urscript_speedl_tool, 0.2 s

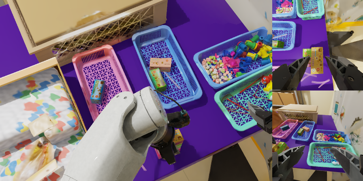R 308 696 316, -38 58 72, 88 -1 47, 79. L 78 779 242, 33 94 11, 34 -1 -94, 46. Camera 869, -1 90 44, 100 1 0

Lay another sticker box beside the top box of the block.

speedl(in_tool([0.000, 0.000, 0.000, 0.00, 0.00, 0.00]), a=5) # right
rq_move(0) # right
speedl(in_tool([0.002, -0.002, -0.008, 0.00, 0.00, 0.00]), a=5) # left
rq_move(105) # left
